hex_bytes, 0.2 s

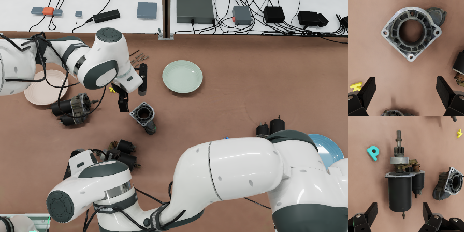R -187 823 224, 9 87 49, 31 -50 81, 76. L -168 823 488, -1 100 -2, 3 -2 -100, 88. Camera 951, 3 89 46, 100 -3 0

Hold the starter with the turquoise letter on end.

8028088E580580280522F7FB7F7839800800800016
